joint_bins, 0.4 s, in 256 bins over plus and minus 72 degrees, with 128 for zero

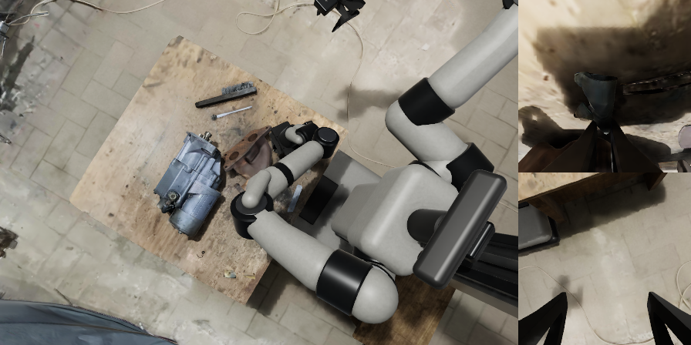R joints 0 131 -11 -115 55 -14 -55, 372 -392 181, 11 41 -90, 96 -27 0, 61. L joints -62 -3 -106 -99 -17 82 -66, 296 -37 13, 17 34 -93, -89 45 0, 10. Camera 258 120 1021, 4 -6 -100, -83 -56 0

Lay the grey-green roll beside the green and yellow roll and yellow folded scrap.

128 128 128 128 128 128 128 176 113 132 134 112 132 128 122 14
